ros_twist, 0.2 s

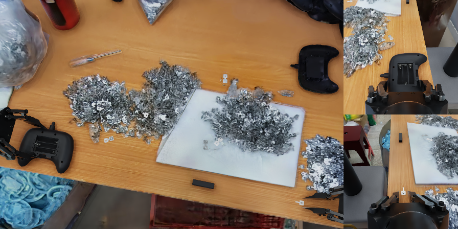R 339 -309 13, 1 70 -71, 100 0 1, 19. L 368 295 10, 1 -65 -76, -100 -1 0, 67. Camera 164 -43 1038, 30 5 -95, 18 -98 0

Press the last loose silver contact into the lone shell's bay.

right_twist: {linear: {x: -0.002, y: 0.007, z: -0.022}, angular: {x: 0.00, y: 0.00, z: 0.00}}
right_gripper: {position: 0.019}
left_twist: {linear: {x: 0.000, y: 0.000, z: 0.000}, angular: {x: 0.00, y: 0.00, z: 0.00}}
left_gripper: {position: 0.060}
